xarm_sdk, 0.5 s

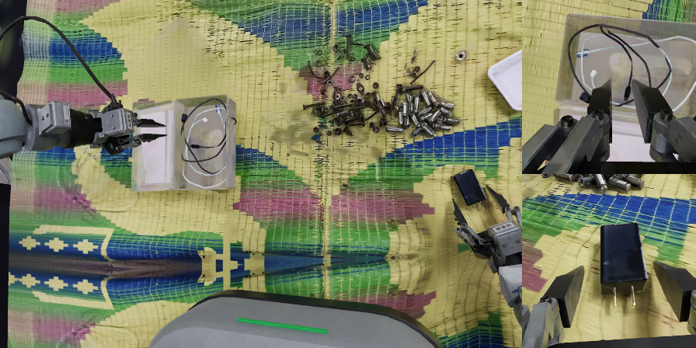R 257 -323 16, 75 33 -57, 40 -92 0, 63. L 390 262 172, 7 -41 -91, -99 -15 -1, 18. Camera 284 -198 850, 2 34 -94, 0 -94 -34
right.set_servo_cartesian([257.1, -322.8, 16.2, -179.8, -55.3, 23.3])
right.set_gripper_position(525)
left.set_servo_cartesian([390.4, 261.7, 172.1, -179.1, -24.6, -81.7])
left.set_gripper_position(149)

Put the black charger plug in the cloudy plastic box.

right.set_servo_cartesian([256.7, -322.2, 15.3, -179.4, -54.7, 22.9])
right.set_gripper_position(181)
left.set_gripper_position(147)
